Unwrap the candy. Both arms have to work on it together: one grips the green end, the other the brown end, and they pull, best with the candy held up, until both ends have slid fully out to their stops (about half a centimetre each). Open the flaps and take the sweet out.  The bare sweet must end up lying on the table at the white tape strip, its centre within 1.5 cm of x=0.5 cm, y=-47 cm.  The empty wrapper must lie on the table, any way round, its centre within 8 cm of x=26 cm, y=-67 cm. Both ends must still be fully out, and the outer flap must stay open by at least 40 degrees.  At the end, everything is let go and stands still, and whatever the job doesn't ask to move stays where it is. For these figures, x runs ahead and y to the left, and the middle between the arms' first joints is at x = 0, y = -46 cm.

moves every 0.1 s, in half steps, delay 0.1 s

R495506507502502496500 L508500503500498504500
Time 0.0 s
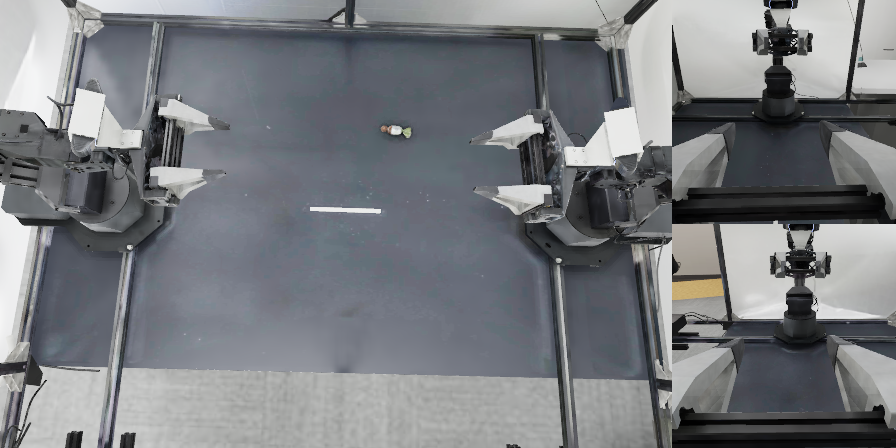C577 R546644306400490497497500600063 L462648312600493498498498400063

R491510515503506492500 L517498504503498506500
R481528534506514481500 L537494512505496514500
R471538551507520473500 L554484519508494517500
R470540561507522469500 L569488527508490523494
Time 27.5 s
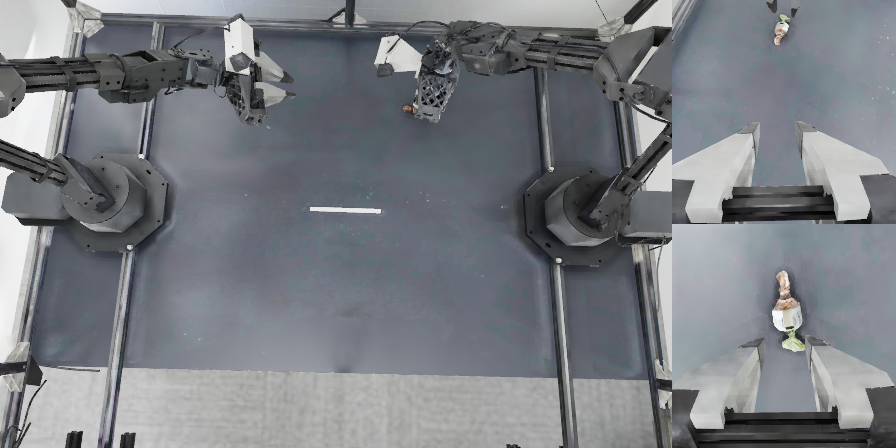C577 R547719366501600499524501597030 L479694361586551511513500401027

R488496501
R488498501
R490498501
R492498503
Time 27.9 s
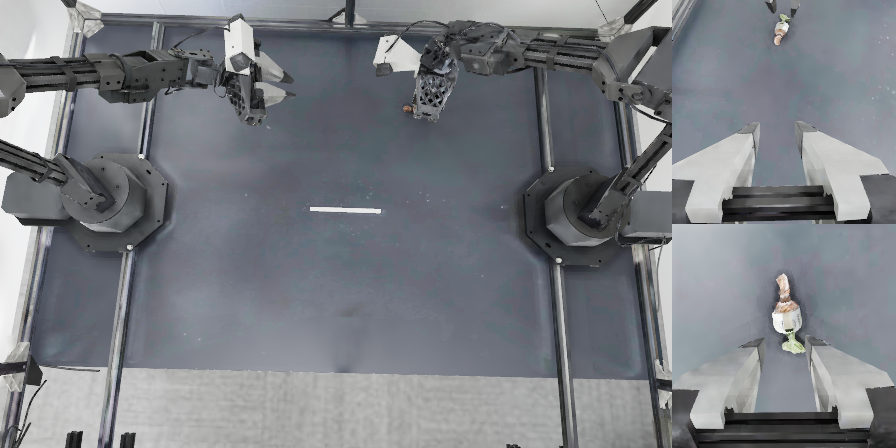C577 R546718366501600499524500597030 L479694361585551511513499401027

R496500500
hold
hold
hold
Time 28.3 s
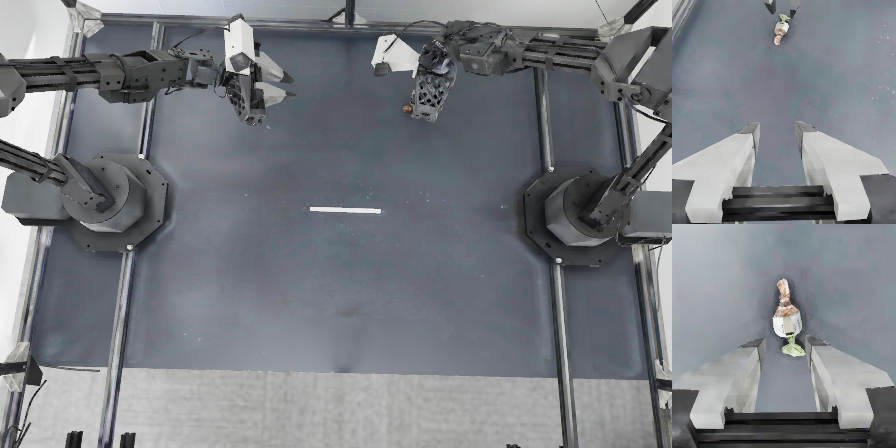C577 R545718367500600500524500597030 L479694361585551511513499401027

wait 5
R500502500500496500495
R500504502500492500495
R500512502500486500481
R500518504500482500484
R502522504500484498482
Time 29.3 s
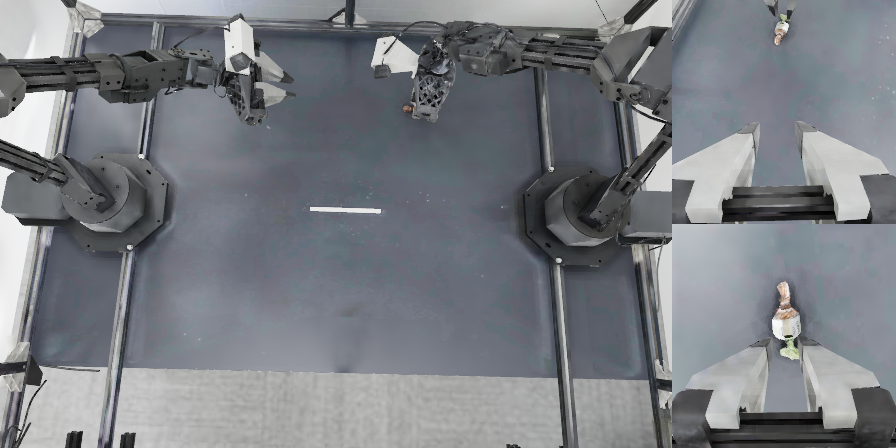C577 R545719367499600500517500598011 L479694361585551511513499401027

R504522502498486498489
R506522501498490498500
R504520500
R506518499
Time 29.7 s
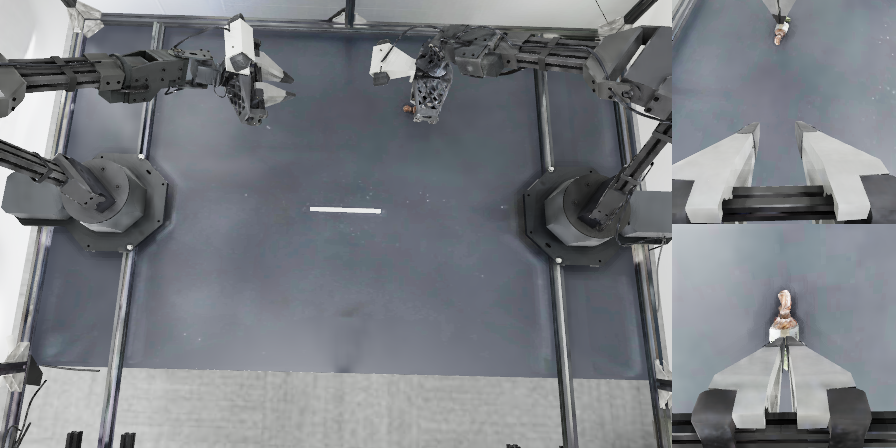C577 R544722368500600500511500599000 L479694361585551511513499401027

R506516497
R510514497
R508508497
R510508497
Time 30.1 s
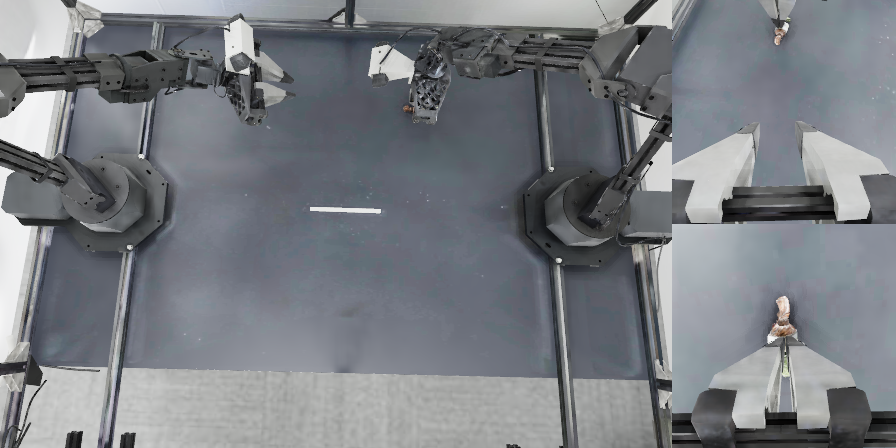C577 R544723368499600501511499599000 L479694361585551511513499401027

R510508497
R510508497
R508506497
R506504497
R508504497
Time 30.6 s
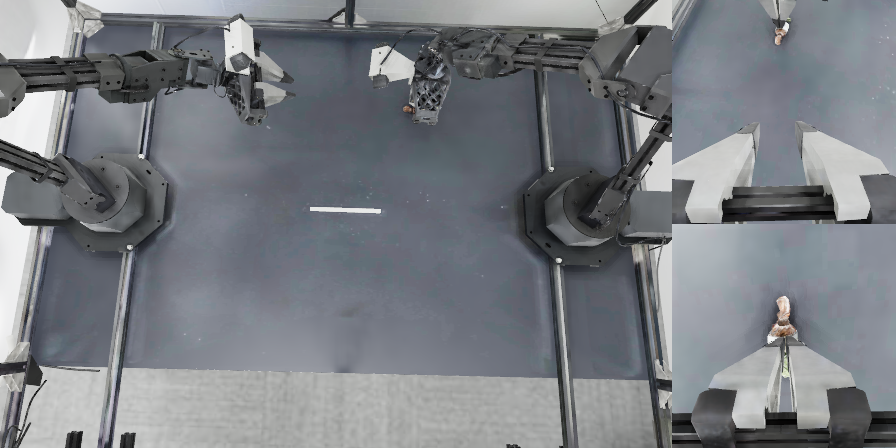C577 R544724368500600500510500599000 L479694361585551511513499401027

R506504499
R506504499498502498514
R506504497498502498507
R506504497498502498506
R504504498
R504504498500500500505
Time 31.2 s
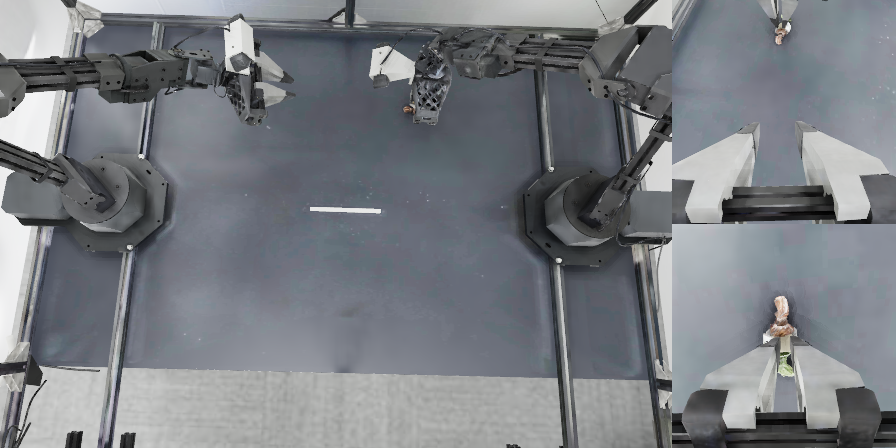C577 R544724368500600500510500599007 L479694361585551511513499401027

R504504498500500500505
R502502500500500500507
R502502500500500500505
hold
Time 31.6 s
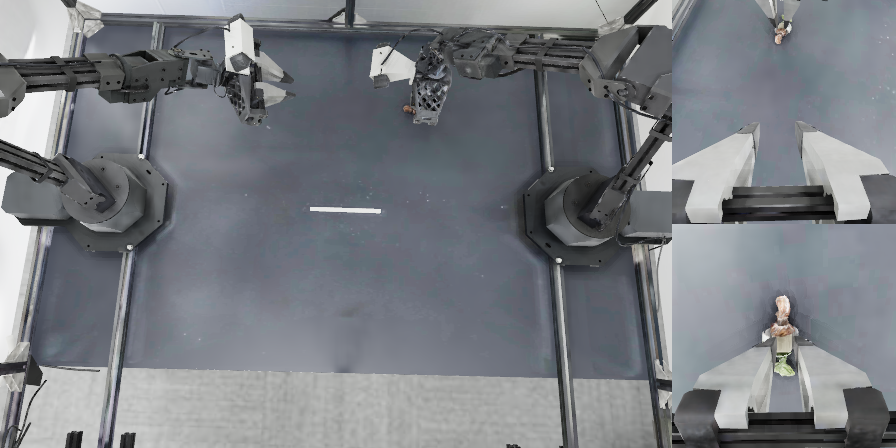C577 R544724368500600500511500599014 L479694361585551511513499401027

hold
R502498498
R502496498
R502492500
R500486500
R500486500
R498488500
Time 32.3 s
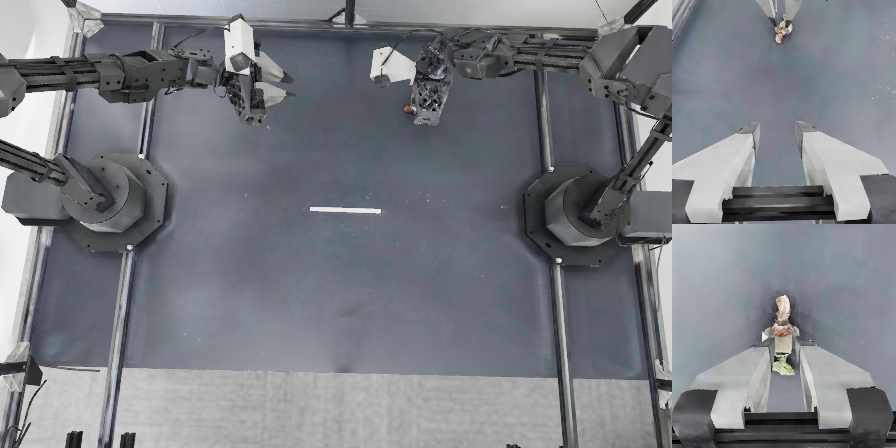C577 R545724367501600499511501599015 L479694361585551511513500401027

R496490502
R496490502
R496490504
R496490502
R496490504
R496490502
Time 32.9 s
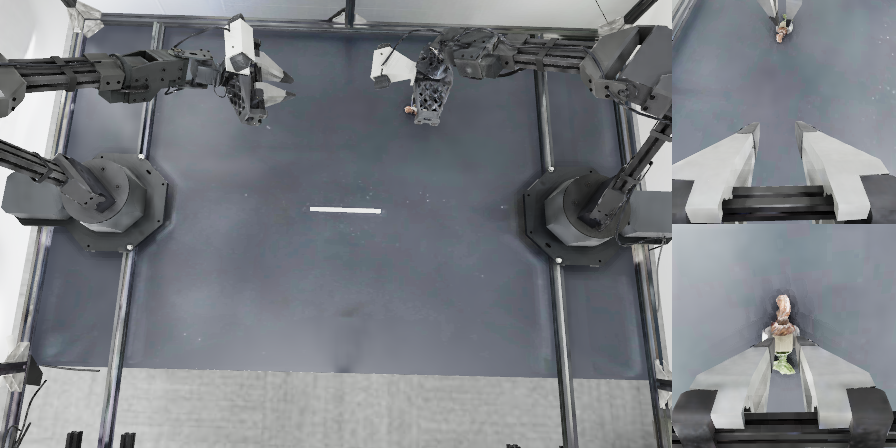C577 R545723367501600499511501599015 L479694361585551511513500401027

R498492504
R498496502
hold
hold
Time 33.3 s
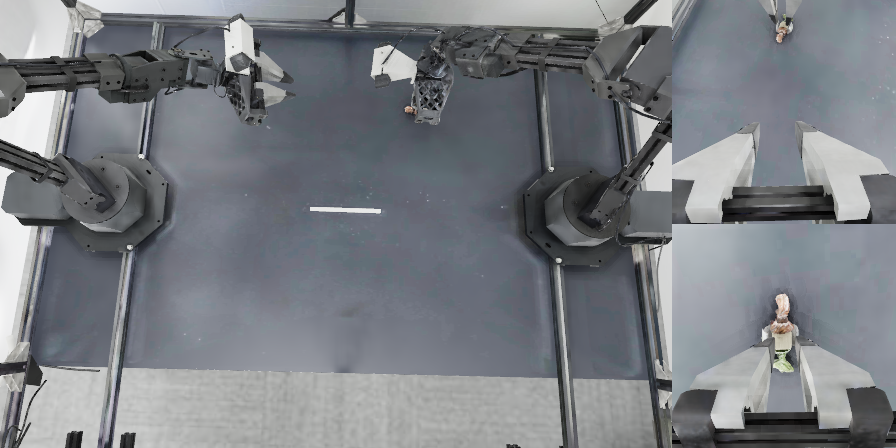C577 R545723367500600500510500599015 L479694361585551511513500401027

hold
R500500498500504500495
R504502496500506500495
R506502495500506500494
R507504491500506498500
R505508491
